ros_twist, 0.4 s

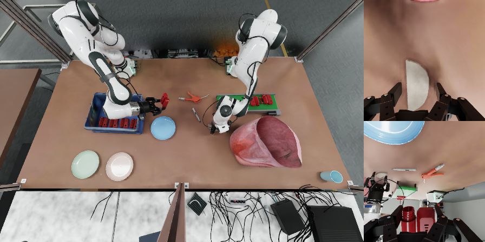R 447 -123 233, -41 76 -50, -88 -47 -1, 64. L 555 262 11, 1 0 -100, 91 -40 1, 68. Camera 869 24 1056, -34 -1 -94, 0 100 -2

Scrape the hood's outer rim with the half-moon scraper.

right_twist: {linear: {x: 0.000, y: 0.000, z: 0.000}, angular: {x: 0.00, y: 0.00, z: 0.00}}
right_gripper: {position: 0.024}
left_twist: {linear: {x: 0.000, y: 0.000, z: 0.000}, angular: {x: 0.00, y: 0.00, z: 0.00}}
left_gripper: {position: 0.068}
